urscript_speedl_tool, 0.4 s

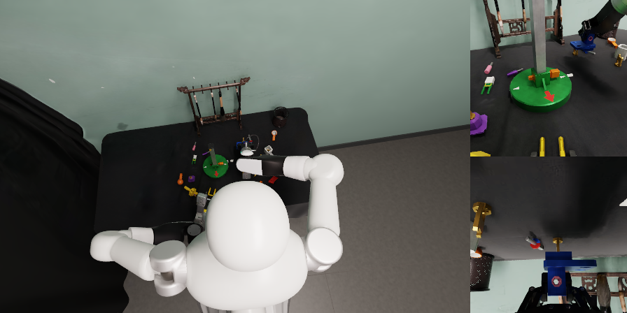R 32 1185 643, -1 70 71, -100 0 -2, 22. L -152 1251 375, 21 46 86, 97 -1 -23, 44. Camera 1267, -2 90 43, 100 2 0

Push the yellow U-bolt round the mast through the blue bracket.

speedl(in_tool([0.000, 0.000, 0.000, 0.00, 0.00, 0.00]), a=5) # right
rq_move(255) # right
speedl(in_tool([0.002, -0.001, 0.003, 0.00, 0.01, 0.00]), a=5) # left
rq_move(255) # left
